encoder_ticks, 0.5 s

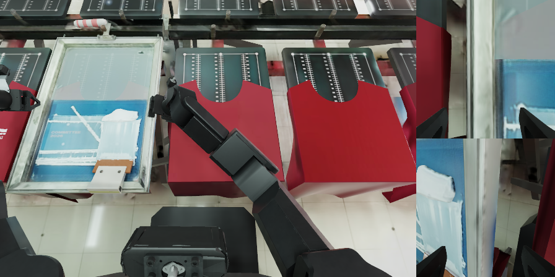R joints -42 -7 47 -73 -62 -48 70, 464 147 60, 5 59 -81, 3 -81 -59, 66. L joints 42 -52 -14 43 46 -28 -65, 508 612 77, 42 2 -91, 1 -100 -2, 64. Camera 127 -28 711, 36 0 -93, 0 -100 0
1571,1964,2586,1217,1343,1504,2841,66,2522,1459,1886,2532,2569,1731,1312,64

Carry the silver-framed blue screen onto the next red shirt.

1547,1957,2602,1242,1318,1488,2820,66,2575,1472,1862,2445,2545,1690,1339,66
